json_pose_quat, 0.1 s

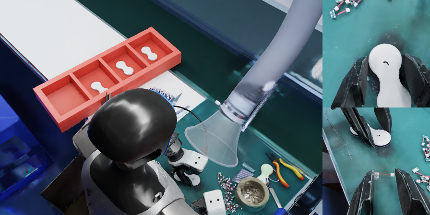R 181 -71 34, 42 73 -54, 86 -50 -1, 23. L 219 4 11, 13 -57 -81, -96 -26 3, 37. Camera -162 -245 989, 41 42 -81, 72 -70 0
{"right": {"position": [0.181, -0.071, 0.034], "rotation": [0.242, -0.762, -0.435, -0.413], "gripper": 0.023}, "left": {"position": [0.219, 0.004, 0.011], "rotation": [0.198, 0.758, -0.574, 0.237], "gripper": 0.037}}

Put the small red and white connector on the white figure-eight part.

{"right": {"rotation": [0.243, -0.762, -0.435, -0.413], "gripper": 0.017}, "left": {"position": [0.224, 0.006, 0.014], "rotation": [0.194, 0.761, -0.571, 0.240], "gripper": 0.024}}
